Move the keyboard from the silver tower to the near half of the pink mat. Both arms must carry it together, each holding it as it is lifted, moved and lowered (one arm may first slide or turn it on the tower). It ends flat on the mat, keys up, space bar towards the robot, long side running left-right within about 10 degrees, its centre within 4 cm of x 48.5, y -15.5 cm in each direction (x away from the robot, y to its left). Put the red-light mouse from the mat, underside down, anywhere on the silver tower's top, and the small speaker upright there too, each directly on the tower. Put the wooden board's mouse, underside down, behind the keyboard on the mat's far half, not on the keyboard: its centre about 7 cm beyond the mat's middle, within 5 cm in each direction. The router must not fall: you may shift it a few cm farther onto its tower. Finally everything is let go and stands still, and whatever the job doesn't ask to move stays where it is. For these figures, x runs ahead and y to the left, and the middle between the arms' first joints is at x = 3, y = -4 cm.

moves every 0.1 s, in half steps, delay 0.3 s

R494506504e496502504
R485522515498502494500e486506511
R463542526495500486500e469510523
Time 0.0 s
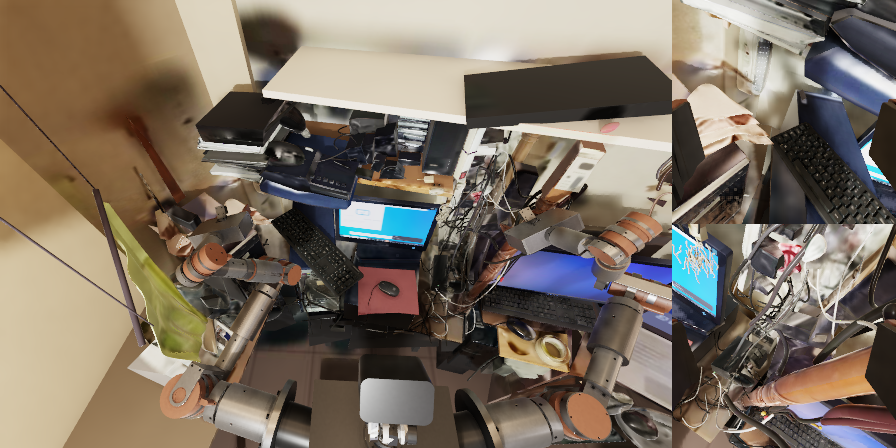C551 R633664384501561579588462528072e683674340 L425662395503535594597475506072e464692357

R444562535497498480500e453516532
R424580538497498474500e440522539
R408592536499496470500e424526544
R395600529504490466500e416534542
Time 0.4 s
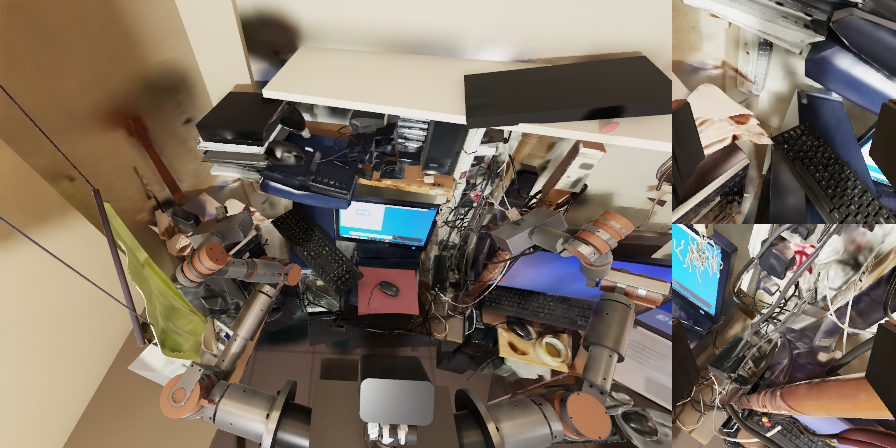C551 R626670388505562579585456529072e678676344 L425662395503535594597475506072e464692357

R385608517508484464500e408538540
R378608504512480463500e402540535
R373604490516476465500e397542527
R371600474520470467500e395542521
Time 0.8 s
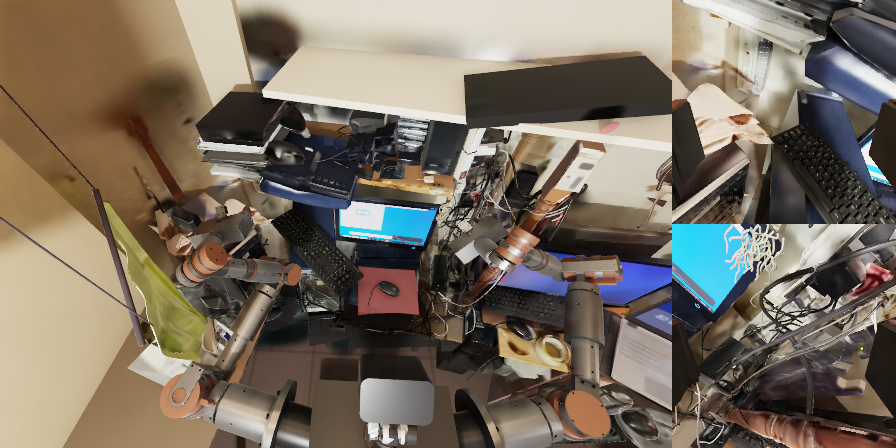C551 R604689395515556581570436531072e661681353 L425662395503535594597475506072e464692357

R374592458523466469500e398540513
R379582446523464473500e402538505
R387572435521462479500e410536498
R399562431519462483500e420532494
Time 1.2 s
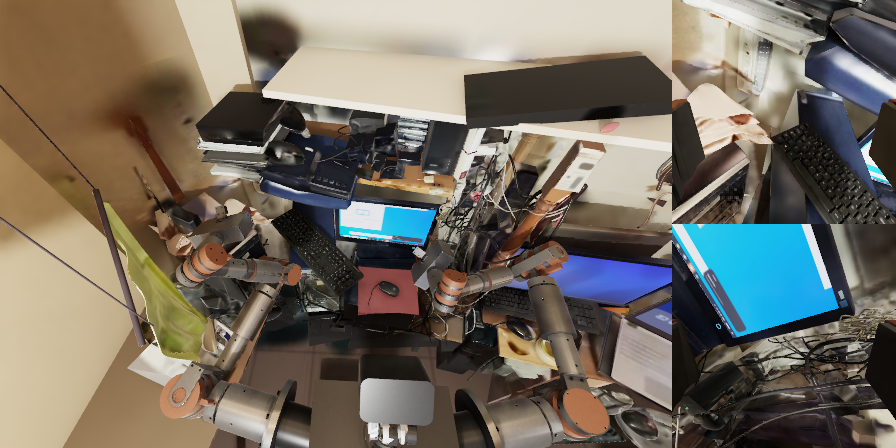C551 R576711392509539592545416532072e638690358 L425662395503535594597475506072e464692357

R417550434517466487500e432526491
R435538441514472491500e445520491
R456526456510480496500e462514492
R479516477506490498500e480510495
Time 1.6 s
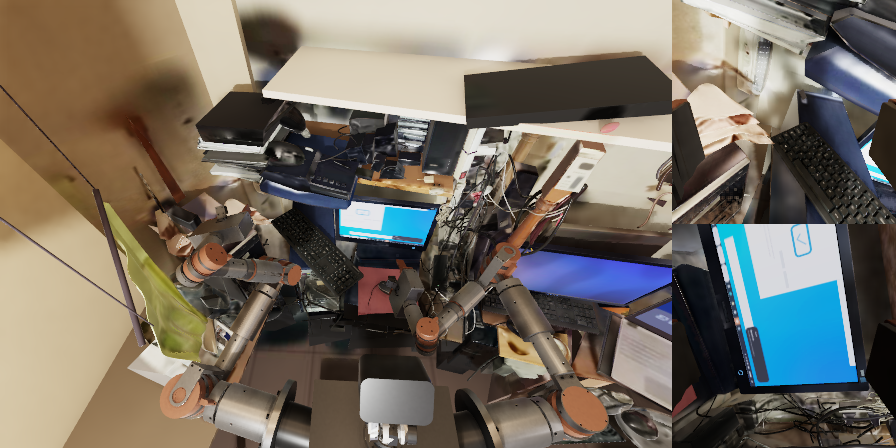C551 R549726376482522596521406526072e618697358 L425662395503535594597475506072e464692357

R496508494e496504498
R504504504
R506502508
R506500508
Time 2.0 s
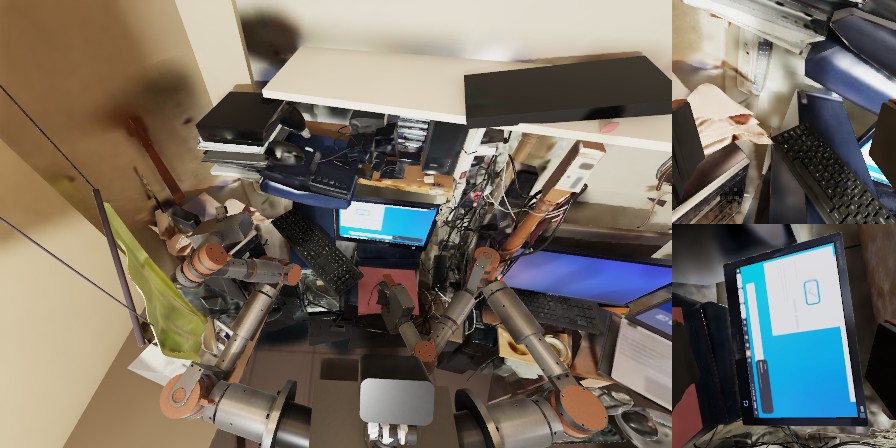C551 R542729368472518594517404523072e611699357 L425662395503535594597475506072e464692357

R508500506
R508502506
R504502504
hold
R488500501504494498500e500500500
R452502494514480493500e494504498
R419506486523468487500e488510497
R407506472531460485500e486512497
R416508466529462487500e488512497
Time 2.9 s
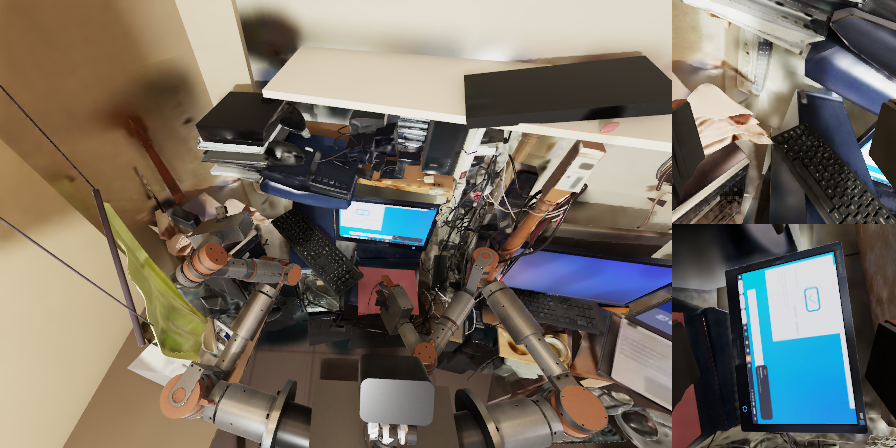C551 R539729368468515594514403521072e610700357 L425662395503535594597475506072e464692357

R447508474520476491500e490508496
R481504489508492496500e494504498
hold
hold
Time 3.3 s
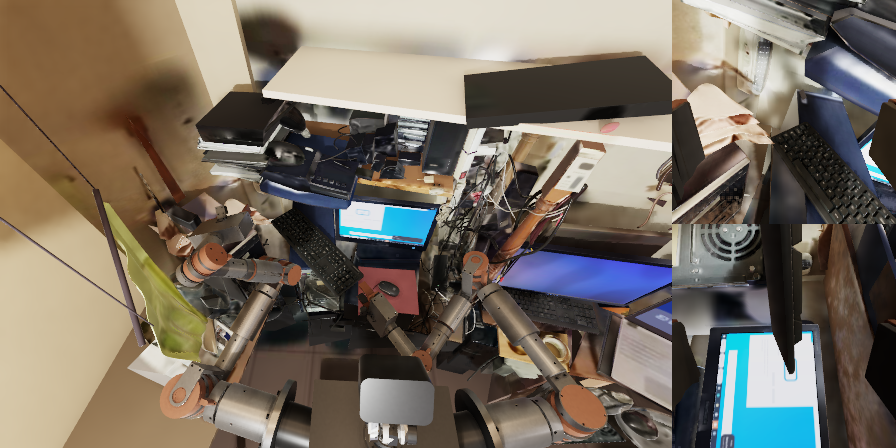C551 R521730362445501583502400502072e608702356 L425662395503535594597475506072e464692357

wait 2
R487500517e504496502
R460498552e508488504
R448494581e512484503
R463492570e512486503
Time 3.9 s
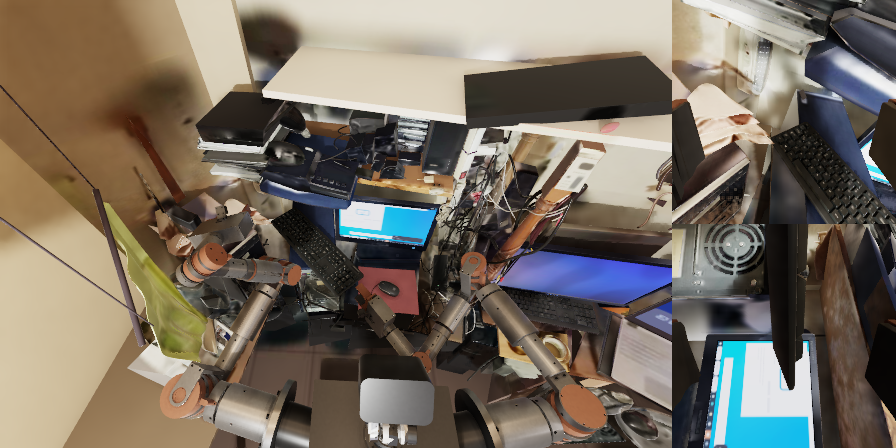C551 R519731362443500582500400500072e608702356 L425662395503535594597475506072e464692357

R490496533e506494502
R500498506
hold
hold
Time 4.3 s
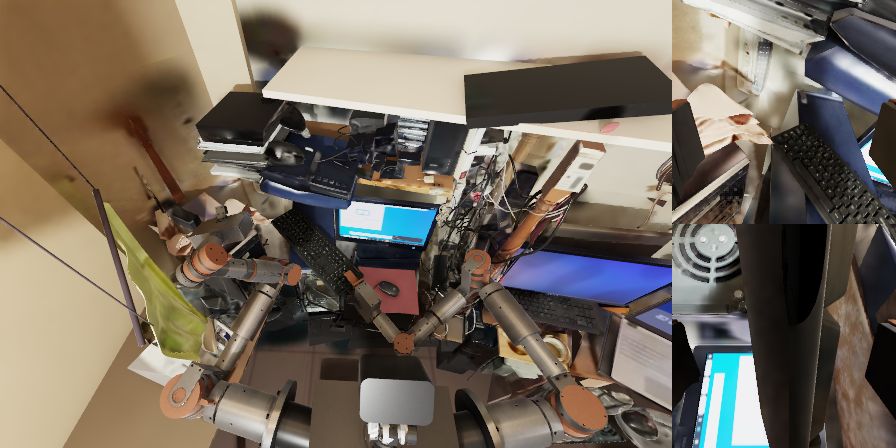C551 R510730375443500582500400500072e609700356 L425662395503535594597475506072e464692357

hold
R500502500500500500491
R500500500500500500491
R500500500500500500483
R500500500500500500483
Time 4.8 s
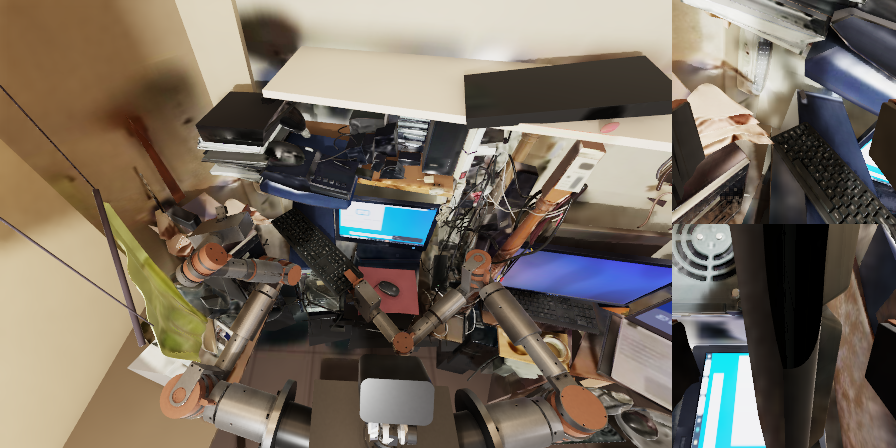C551 R510730375443500582500400500069e609700356 L425662395503535594597475506072e464692357

R500500500500498500483
R500500500500500500483
R500500500500500500483
R498500500500498500483
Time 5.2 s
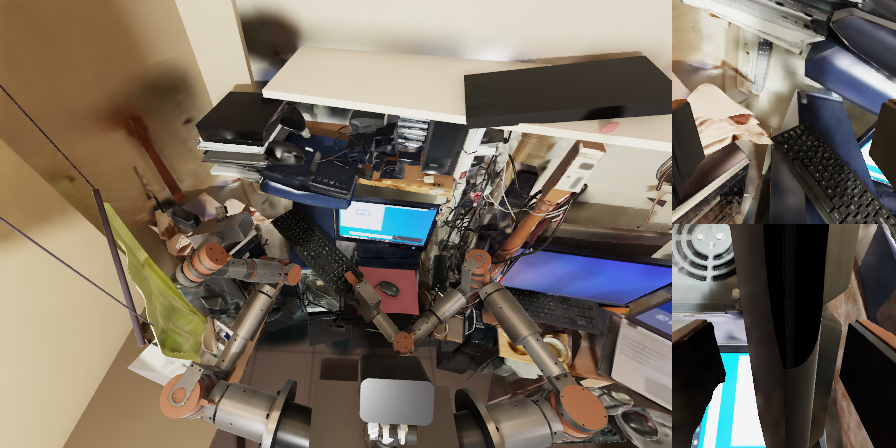C551 R510730375443500582500400500041e609700356 L425662395503535594597475506072e464692357

R500500502500500500483
R500500500500500500485
R500500500500500500491
R500500500500500500491
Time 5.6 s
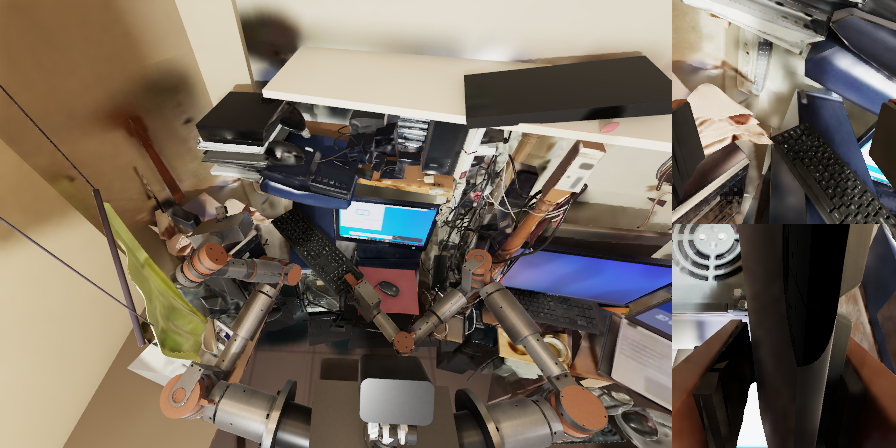C551 R510730375443500582499400500023e610699356 L425662395503535594597475506072e464692357

R500502500502500504491
R500504500506500508490
R508504506504494504490
R519502513502490500490
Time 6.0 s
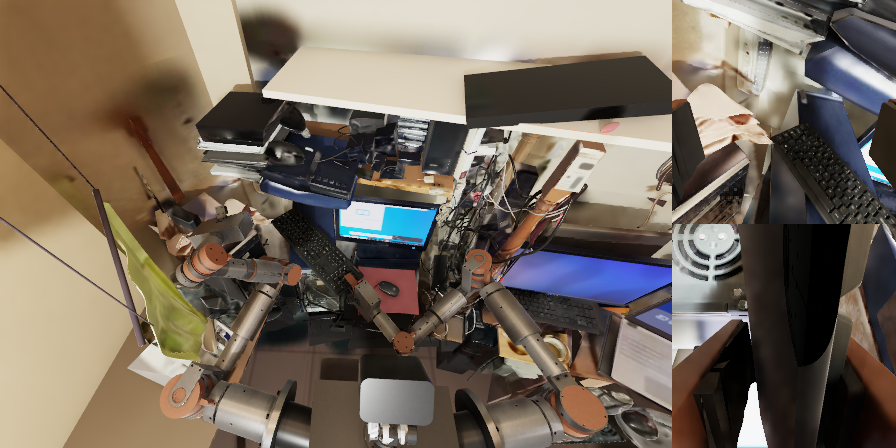C551 R510730375443500582500400500023e610700357 L425662395503535594597475506072e464692357

R525498519502490500490
R525500519502490502490
R525500519502490502490
R517500513
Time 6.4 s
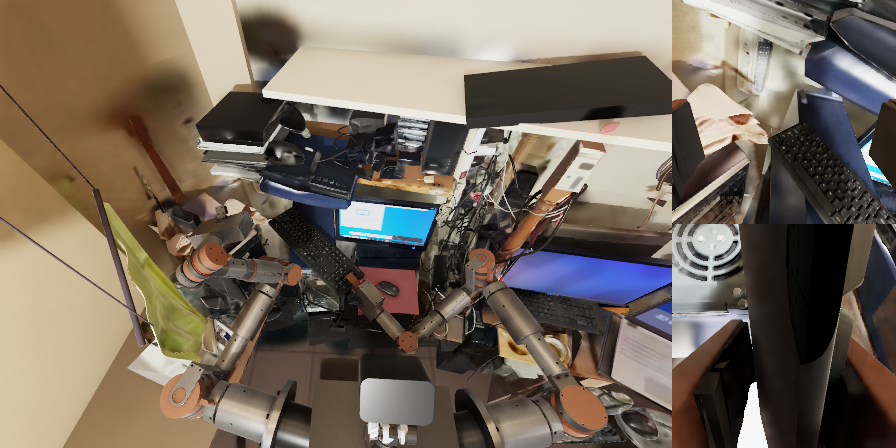C551 R512731376437497577503400498023e616699358 L425662395503535594597475506072e464692357

R515500515500496500490
R517500517500490500490
R523500521502488500490
R525500523502488500490
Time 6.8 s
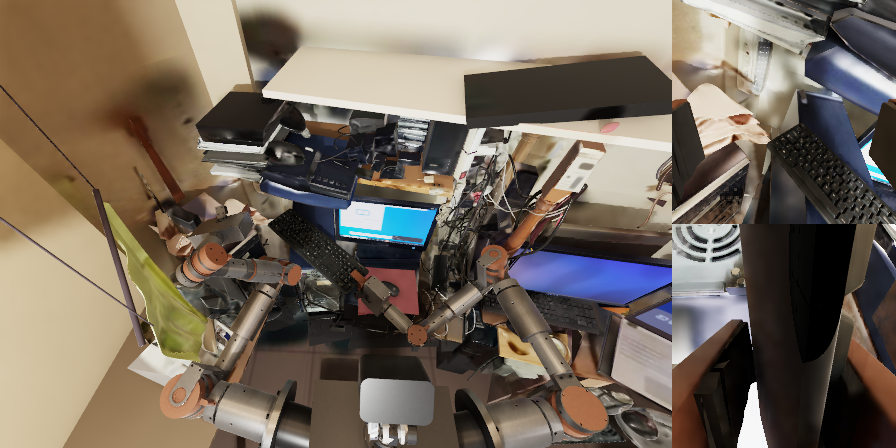C551 R515731378432496574504400498023e624696359 L425662395503535594597475506072e464692357

R521500521502492500490e534476498
R517498519502492500490e528478499
R515500517500490500490
R517500519500492500490
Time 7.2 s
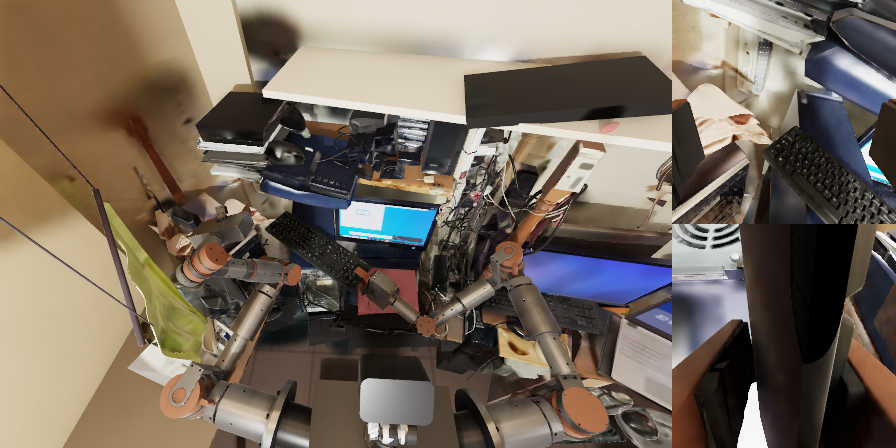C551 R519731382426496567504400498023e633692359 L425662395503535594597475506072e464692357

R515500517502492500490
R513500517502494500490
R511502516500494500490
R509502512
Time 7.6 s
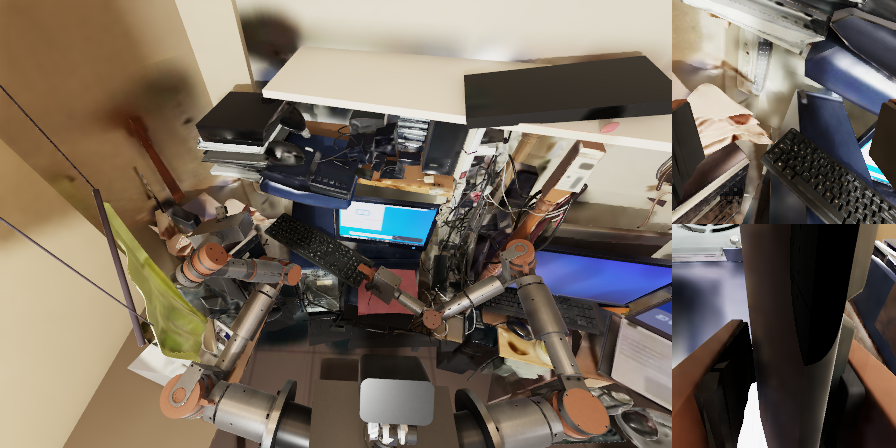C551 R522731385421496561503400498023e640688358 L425662395503535594597475506072e464692357

R509502512500496502490
R508502510500494502490
R508502510500496500490
R506500510500496500490e506490498
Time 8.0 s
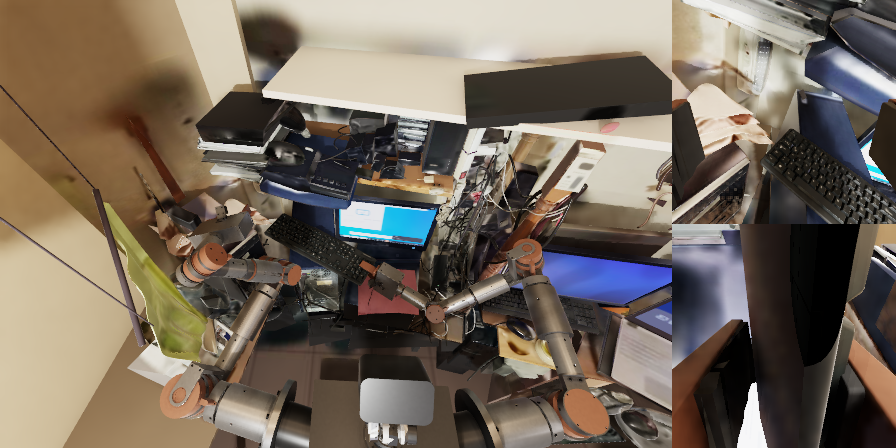C551 R524731388418496557504400498023e645687358 L425662395503535594597475506072e464692357

R504500508500496500490
R504502508502496500490
R504502508
R504502506500498500490
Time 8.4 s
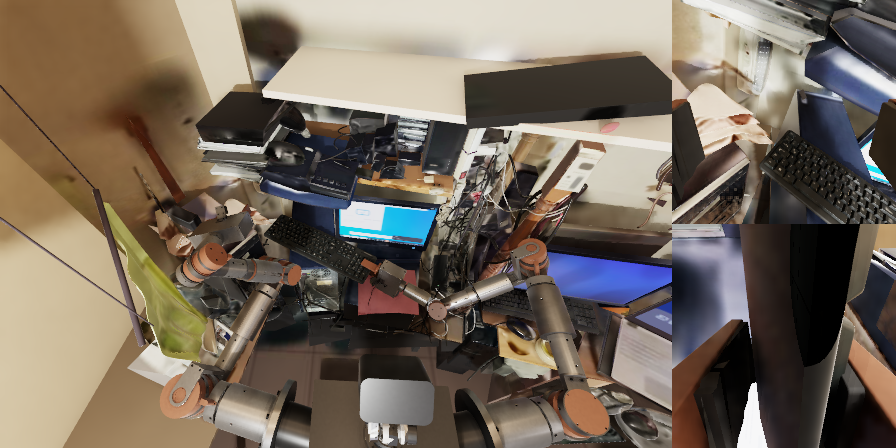C551 R525731389416496554504400499023e647687357 L425662395503535594597475506072e464692357

R504502504
R504502506500498500490
R504502506
R504502506500498500490
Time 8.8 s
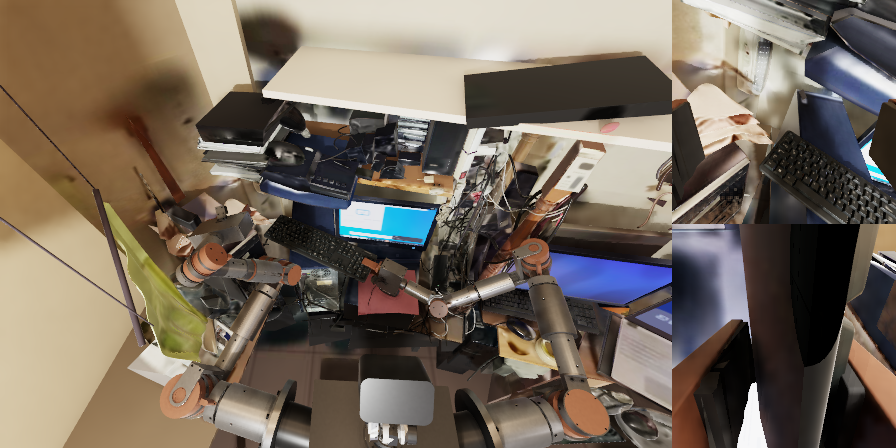C551 R525731391415496552503400498023e649686357 L425662395503535594597475506072e464692357

R502502504
R504502506500498500490
R504502504500496500490
R504502504
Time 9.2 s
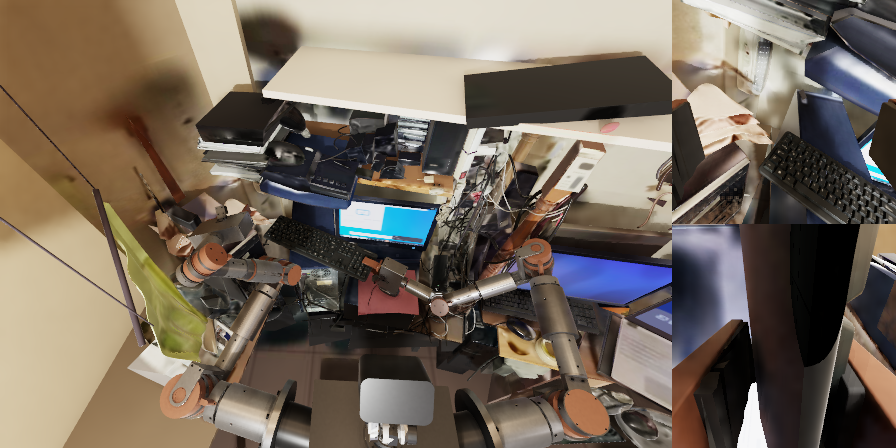C551 R526731391414496551503400498023e650686357 L425662395503535594597475506072e464692357

R504502506
R502502506500498500490
R502502504
R502502502
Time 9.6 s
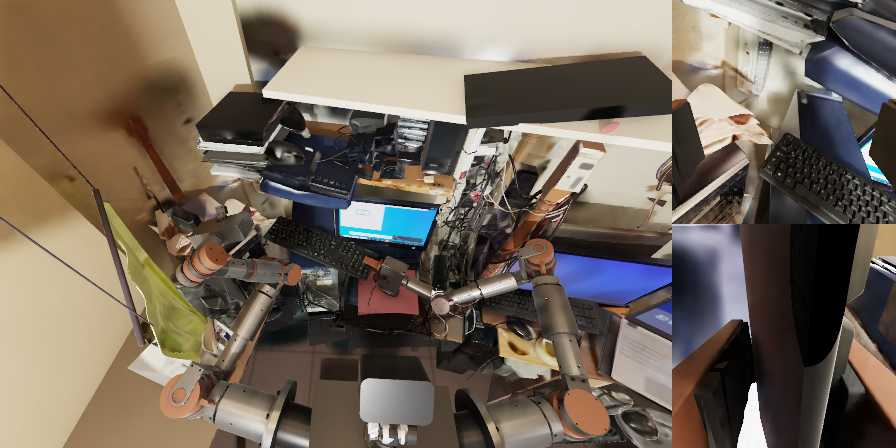C551 R527731392413496549503400498023e652686356 L425662395503535594597475506072e464692357

hold
hold
hold
hold
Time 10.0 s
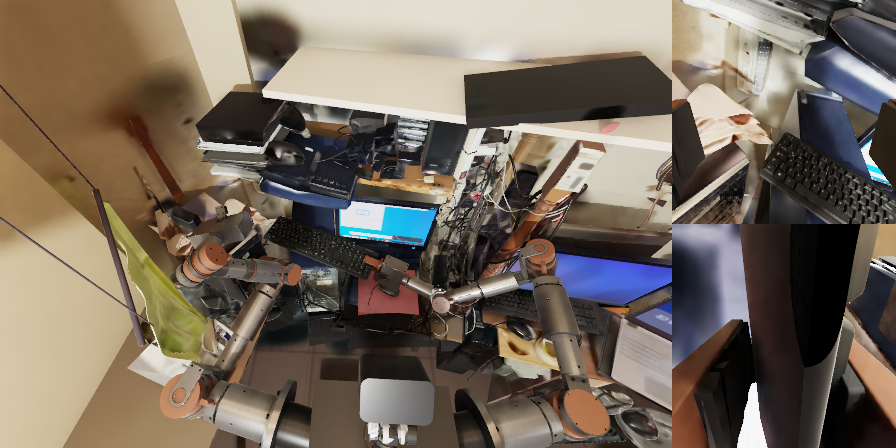C551 R527731393413496549503400498023e652686356 L425662395503535594597475506072e464692357

hold
R500500500500498500540
R500500500500498500540
R502500500502500500531
R500500500500500500510
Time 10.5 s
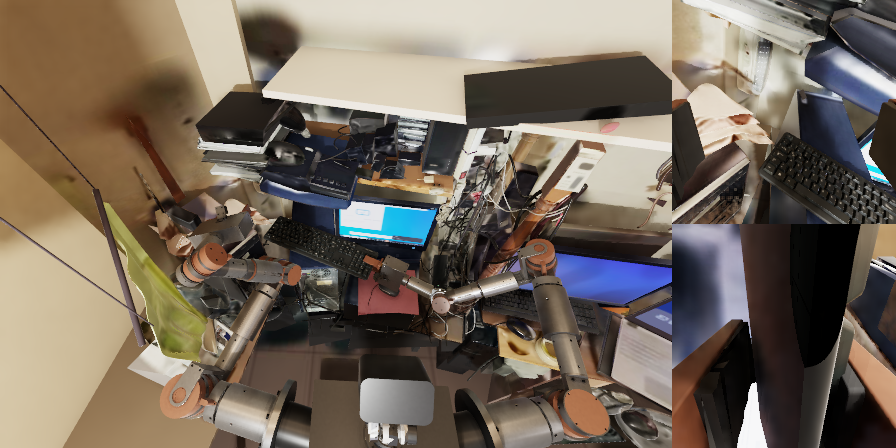C551 R527731393413496548503400499032e652686356 L425662395503535594597475506072e464692357

hold
hold
hold
hold
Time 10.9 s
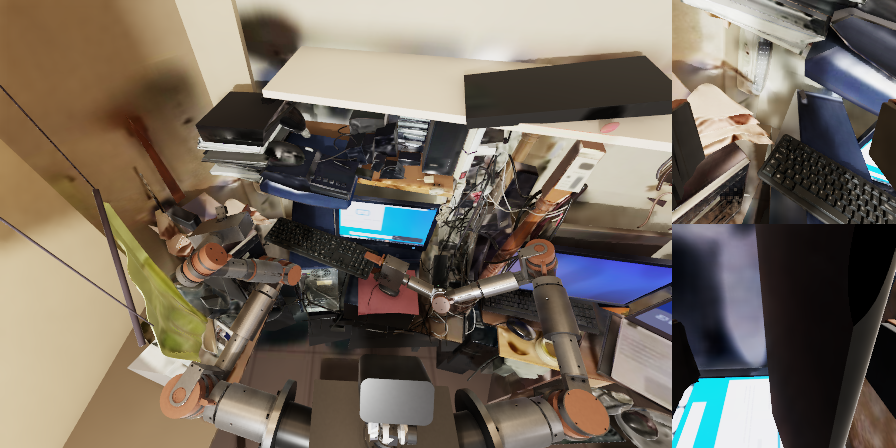C551 R527731393413496549504400499072e653686356 L425662395503535594597475506072e464692357

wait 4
R516500507498502498500e514492495
R557500527490508492500e547468482
R608494545479514487500e586440462
R646482541471518487500e615424439
R661470524468520494500e628424416
R650460497466516500500e625438400
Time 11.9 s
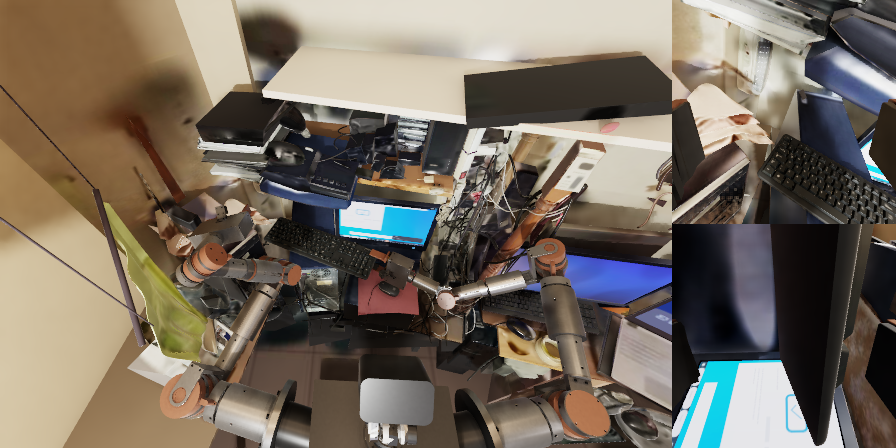C551 R540732399416507553497400508072e663680351 L425662395503535594597475506072e464692357

R623456476466514508500e611458399
R587458468475510513500e584476414
R549472476486504509500e549490446
R518488491e519496479
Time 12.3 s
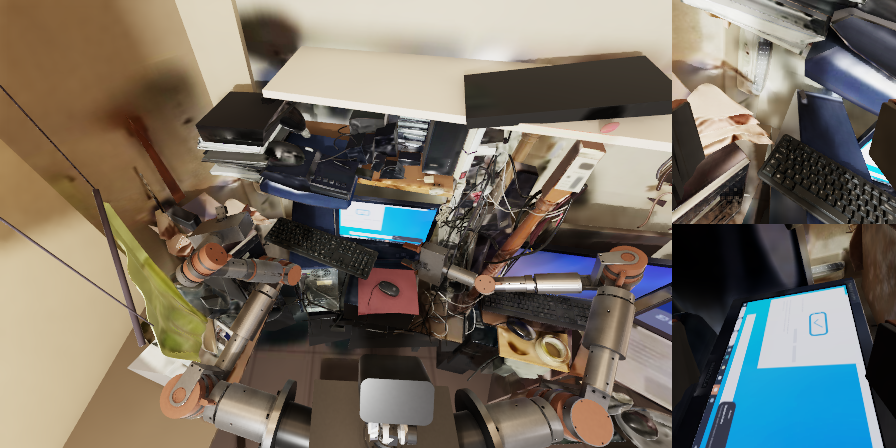C551 R567728399422522558497405532072e684668336 L425662395503535594597475506072e464692357

R504496502
hold
hold
hold
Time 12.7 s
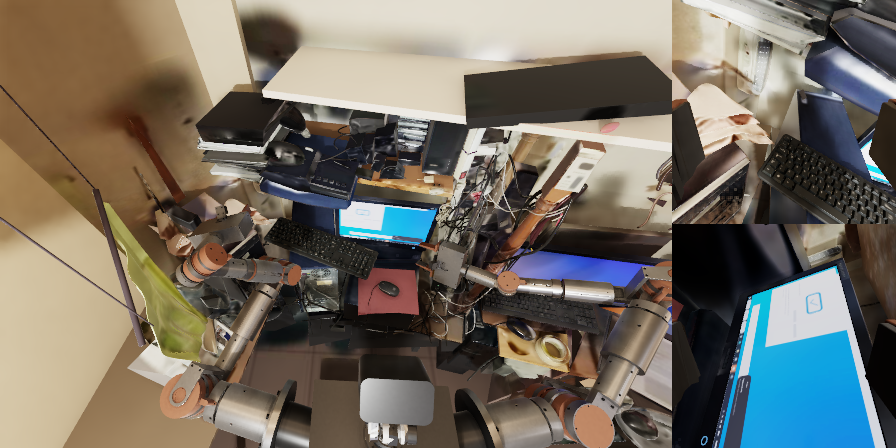C551 R577723395423524559503409541072e695665326 L425662395503535594597475506072e464692357

R498506500496500502500e500506502
R492522504488502505500e497516512
R486546509478506507500e491532524
R480566511469510511500e486550535
R472584507459510516500e482566539
R468598504453512520500e480578539
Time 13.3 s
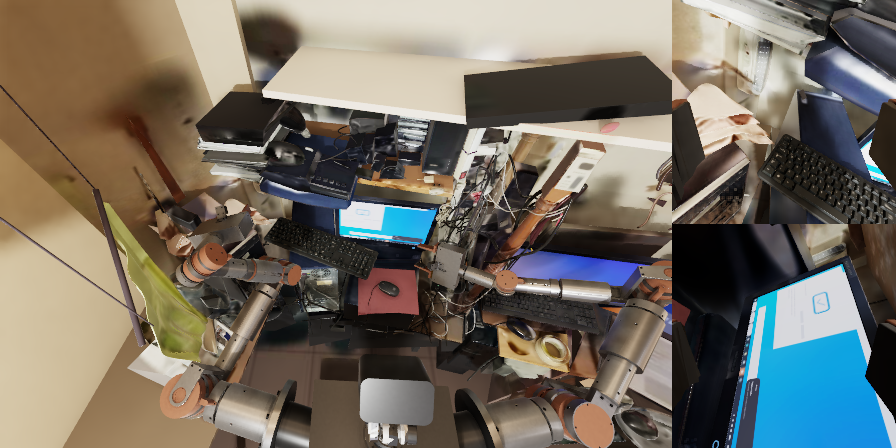C551 R575728396423527558506413549072e694670329 L425662395503535594597475506072e464692357

R468608500449514522500e480590537
R466610494447516523500e481598529
R465610490445518523500e481604521
R469604485445518525500e482602511
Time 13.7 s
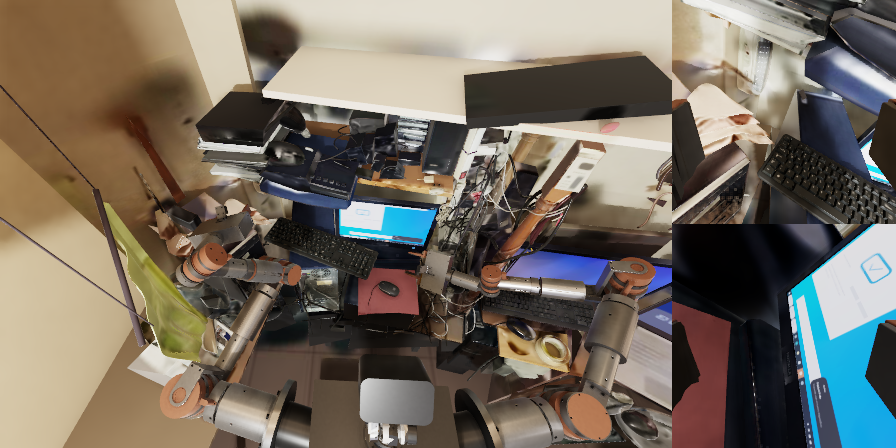C551 R569747397423535554524437574072e690685336 L425662395503535594597475506072e464692357

R475596485449518524500e486598501
R481584485455518522500e490588494
R487570487463516518500e492574490
R492554490473512513500e494554490
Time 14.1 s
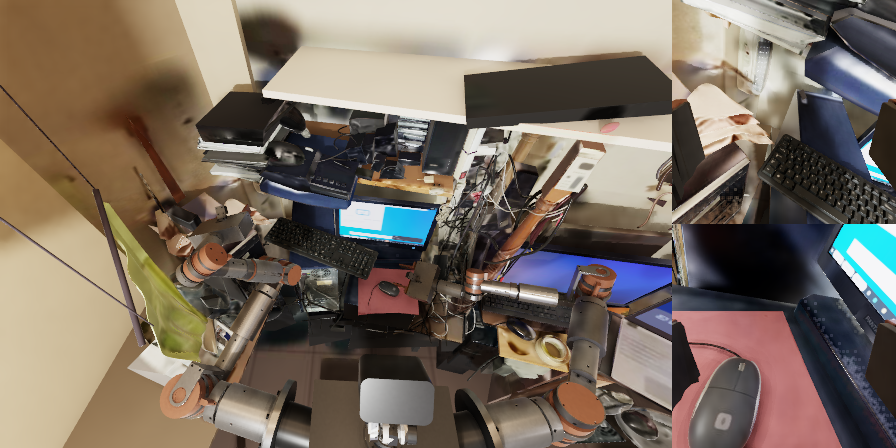C551 R562768395423542549543476587072e687705339 L425662395503535594597475506072e464692357

R496530494484506509500e496532492
R500512498494502502500e500512496
hold
hold
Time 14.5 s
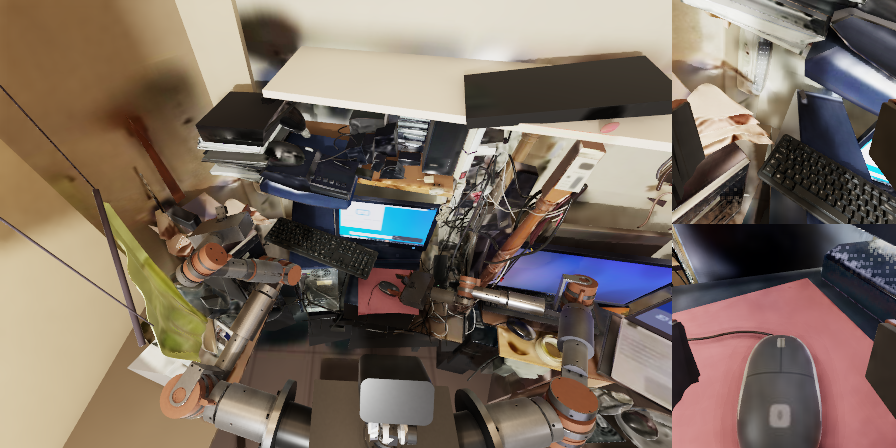C551 R560779393423543547552499586072e685717338 L425662395503535594597475506072e464692357

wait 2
R496510502
R494518502
R496520502500502500500
R496518504e496528492
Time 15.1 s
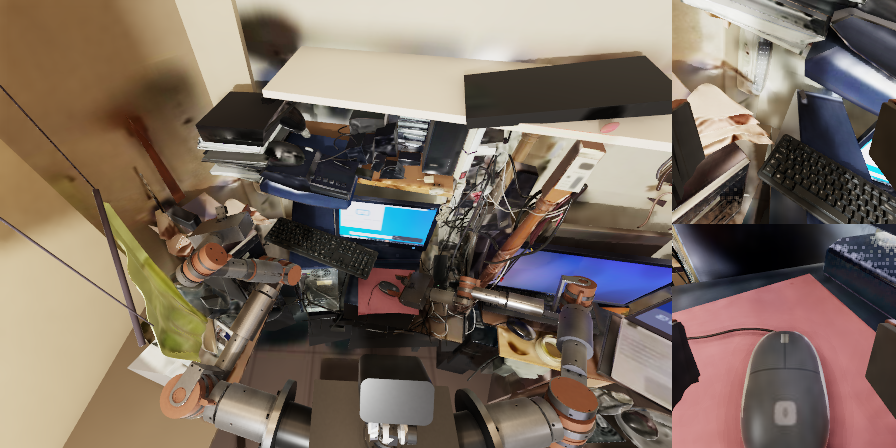C551 R560780393423544547552500585072e685719337 L425662395503535594597475506072e464692357

R496516502
R498516502500502502500
R498512502
R498512500
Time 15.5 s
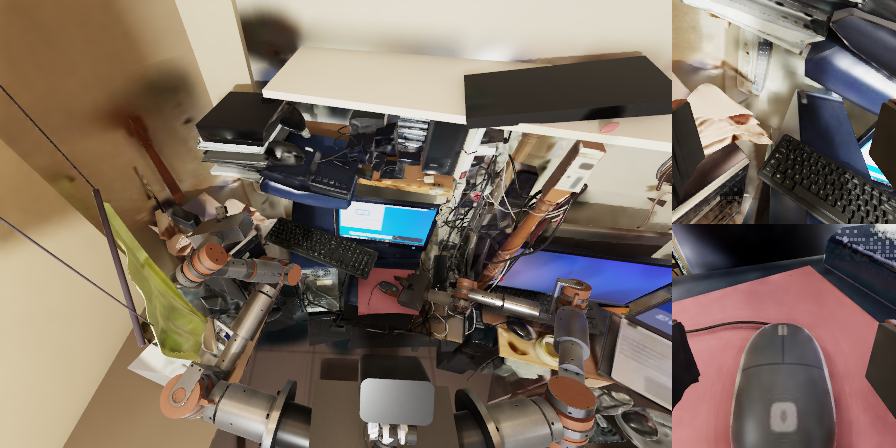C551 R559783394424544548553500585072e684724336 L425662395503535594597475506072e464692357

R496510502
R496510502
R498508502
R498508500
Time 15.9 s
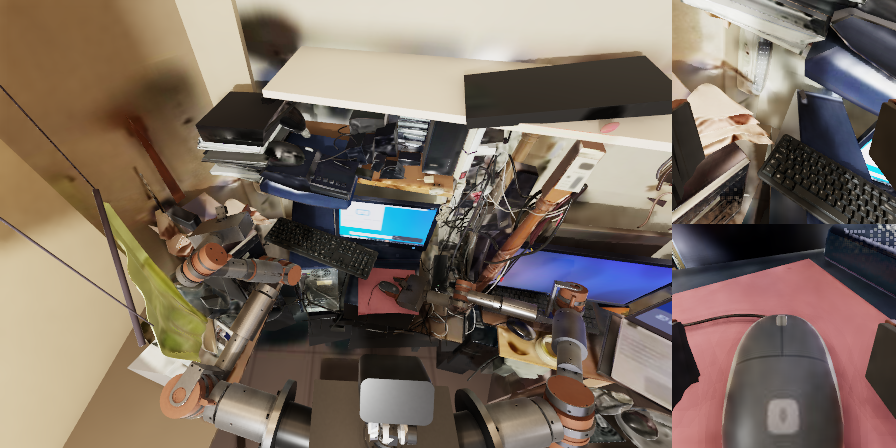C551 R558786395424543549554500584072e683727336 L425662395503535594597475506072e464692357

R498508500
R498506500
R498506502
R498506502
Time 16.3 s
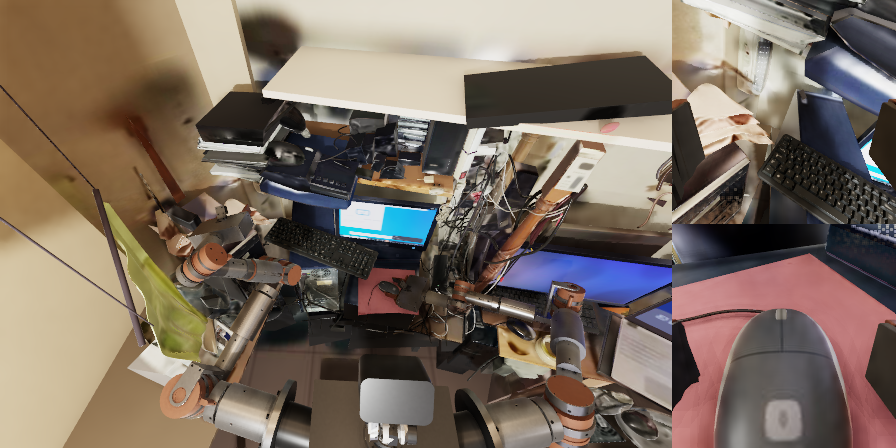C551 R558788395424543549554500584072e682728336 L425662395503535594597475506072e464692357

R498504500
R498504500
R498504500
R498504502
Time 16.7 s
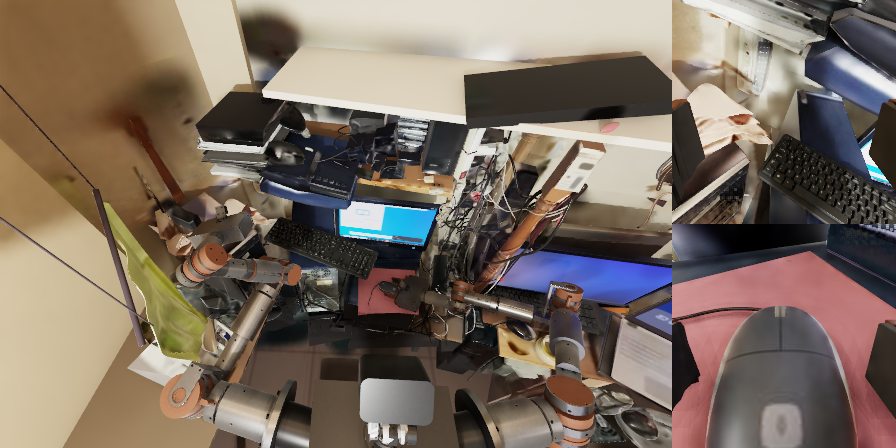C551 R557789395424543549554500584072e681729336 L425662395503535594597475506072e464692357

R498506502
R498504500
R500504500
R500506500
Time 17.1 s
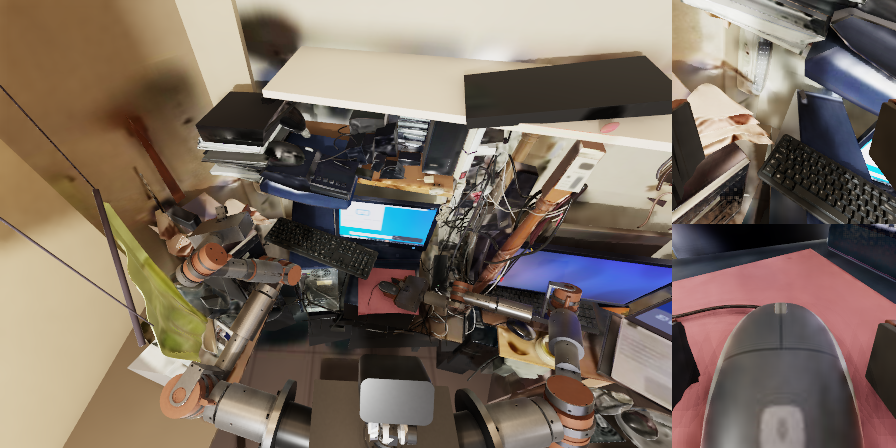C551 R557790396424543549554500584072e681729336 L425662395503535594597475506072e464692357

R498504502
R498504500
hold
hold
